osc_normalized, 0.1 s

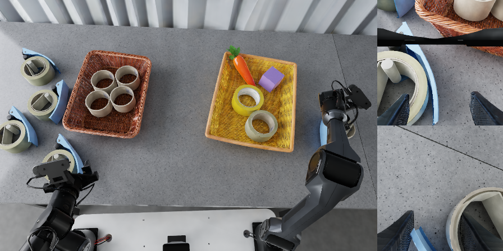R 387 -575 46, 20 -55 -81, -94 -34 1, 45. L 211 297 83, 75 13 -65, 21 -98 4, 63. Camera -2 -1 868, 40 -5 -92, -4 -100 4

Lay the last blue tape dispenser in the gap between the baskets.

[0.000, 0.000, 0.000, -0.001, 0.001, 0.008, 0.34, 0.000, 0.000, 0.000, 0.001, -0.001, -0.007, -0.93]
